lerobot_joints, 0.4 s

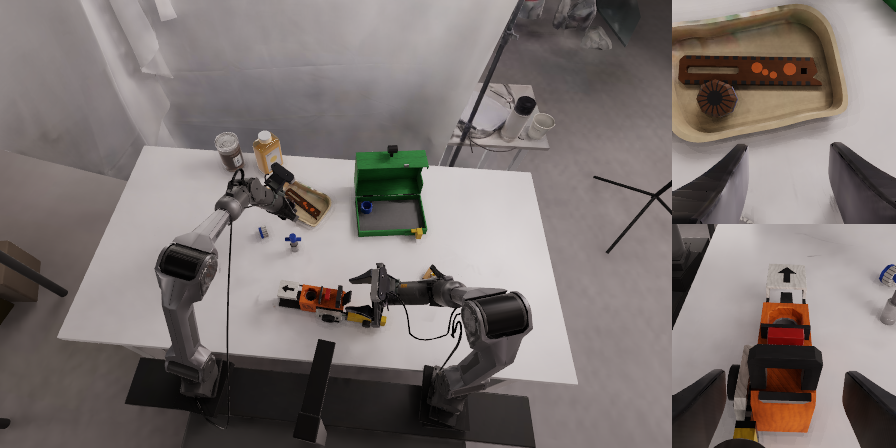R joints 31 96 -25 -84 -57 28, 198 -60 118, 8 89 -45, 100 -8 1, 69. L joints -14 111 -85 -21 43 37, 455 144 123, 37 -31 -87, -63 -78 1, 44. Camera -150 -30 1059, 51 2 -86, 6 -100 1
{"right_j1.pos": 30.5, "right_j2.pos": 96.2, "right_j3.pos": -24.9, "right_j4.pos": -84.3, "right_j5.pos": -57.1, "right_j6.pos": 27.8, "right_grip.pos": 70, "left_j1.pos": -13.6, "left_j2.pos": 111.3, "left_j3.pos": -85.0, "left_j4.pos": -21.3, "left_j5.pos": 42.9, "left_j6.pos": 37.4, "left_grip.pos": 44}

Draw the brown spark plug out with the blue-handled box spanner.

{"right_j1.pos": 30.5, "right_j2.pos": 96.2, "right_j3.pos": -24.9, "right_j4.pos": -84.3, "right_j5.pos": -57.1, "right_j6.pos": 27.8, "right_grip.pos": 70, "left_j1.pos": -12.2, "left_j2.pos": 102.8, "left_j3.pos": -72.9, "left_j4.pos": -32.1, "left_j5.pos": 43.8, "left_j6.pos": 57.7, "left_grip.pos": 44}
